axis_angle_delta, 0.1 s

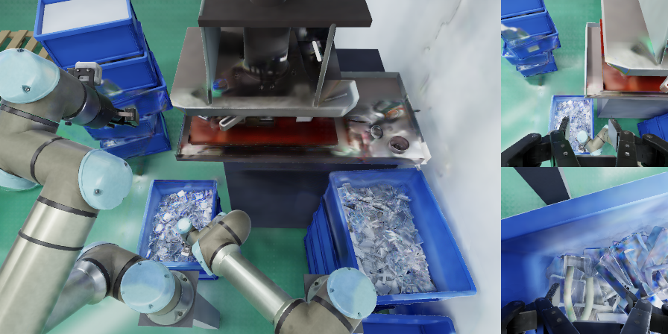R 311 315 -751, -14 -4 -99, 23 97 -8, 76. L 340 320 308, 49 1 -87, 2 -100 0, 52. Camera -114 -21 837, 53 3 -85, 3 -100 -2

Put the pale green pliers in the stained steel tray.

right gripper: 7.2
left position: 0.0 0.0 0.0; gripper: 5.2
